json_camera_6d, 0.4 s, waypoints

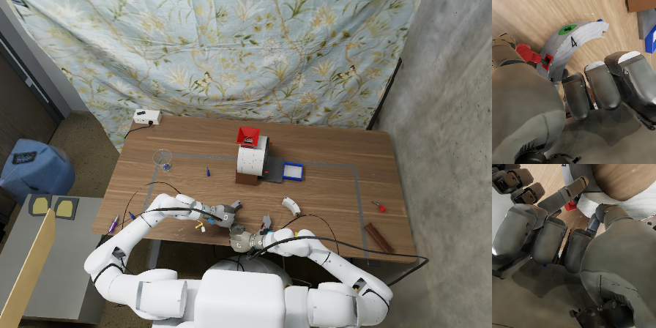R -33 315 1315, -10 -21 97, 99 -7 8, 0, tips -27 -168 227, -27 -172 226, -9 -152 134, 12 -153 130, 32 -157 124. L -101 254 1354, -7 4 100, 100 -1 7, 77, tips -64 126 228, -64 218 229, -23 155 128, -2 156 126, 18 164 119. Camera 1329, 1 -54 -84
{"right": {"position": [-0.033, 0.315, 1.315], "rotation": [-0.054, -0.974, -0.219, 0.994, -0.073, 0.082], "gripper": 0.000, "thumb": [-0.027, -0.168, 0.227], "index": [-0.027, -0.172, 0.226], "middle": [-0.009, -0.152, 0.134], "ring": [0.012, -0.153, 0.130], "little": [0.032, -0.157, 0.124]}, "left": {"position": [-0.101, 0.254, 1.354], "rotation": [-0.011, -0.999, 0.038, 0.998, -0.009, 0.068], "gripper": 0.077, "thumb": [-0.064, 0.126, 0.228], "index": [-0.064, 0.218, 0.229], "middle": [-0.023, 0.155, 0.128], "ring": [-0.002, 0.156, 0.126], "little": [0.018, 0.164, 0.119]}}

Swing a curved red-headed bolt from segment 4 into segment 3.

{"right": {"position": [-0.030, 0.317, 1.319], "rotation": [-0.061, -0.975, -0.213, 0.995, -0.077, 0.068], "gripper": 0.000, "thumb": [-0.027, -0.167, 0.227], "index": [-0.027, -0.172, 0.226], "middle": [-0.009, -0.152, 0.134], "ring": [0.012, -0.153, 0.130], "little": [0.032, -0.157, 0.124]}, "left": {"position": [-0.099, 0.262, 1.362], "rotation": [-0.015, -0.999, 0.048, 0.998, -0.012, 0.062], "gripper": 0.072, "thumb": [-0.063, 0.127, 0.228], "index": [-0.064, 0.218, 0.229], "middle": [-0.023, 0.155, 0.128], "ring": [-0.002, 0.156, 0.126], "little": [0.018, 0.164, 0.119]}}
